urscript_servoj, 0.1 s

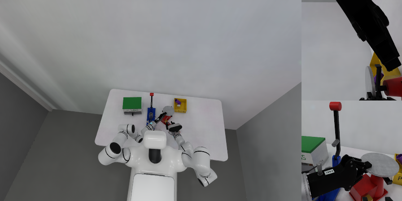R joints -19 114 -134 -118 -15 40 26, 348 -113 127, 78 24 -58, 29 -96 0, 35. L joints -65 -125 40 -47 41 73 98, 436 -78 132, 74 -67 -11, -8 7 -99, 6. Camera -170 18 1379, 51 3 -86, 6 -100 0
servoj([-0.3381, 1.9825, -2.3303, -2.0586, -0.2686, 0.7065, 0.4565]) # right
rq_move(113) # right
servoj([-1.1423, -2.1824, 0.6944, -0.8130, 0.7081, 1.2698, 1.7071]) # left
rq_move(231) # left

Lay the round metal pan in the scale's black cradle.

rq_move(111) # right
servoj([-1.1339, -2.1874, 0.6969, -0.7981, 0.7131, 1.2663, 1.7012]) # left
rq_move(255) # left
